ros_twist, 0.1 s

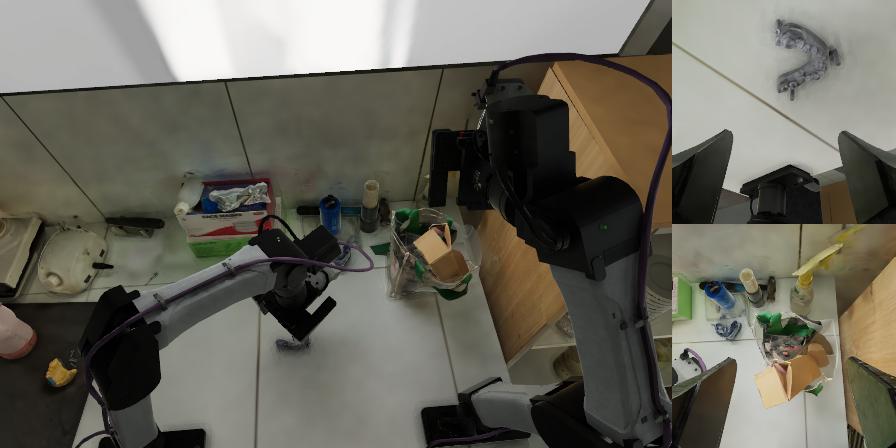R 276 -260 426, 84 -2 -54, -3 -100 -1, 87. L 202 48 100, 5 1 -100, -73 -68 -4, 87. Camera -93 -47 893, 55 -3 -83, -8 -100 -2

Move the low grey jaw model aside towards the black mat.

right_twist: {linear: {x: 0.000, y: 0.000, z: 0.000}, angular: {x: 0.00, y: 0.00, z: 0.00}}
right_gripper: {position: 0.087}
left_twist: {linear: {x: -0.008, y: -0.022, z: -0.020}, angular: {x: -0.02, y: 0.02, z: -0.04}}
left_gripper: {position: 0.087}
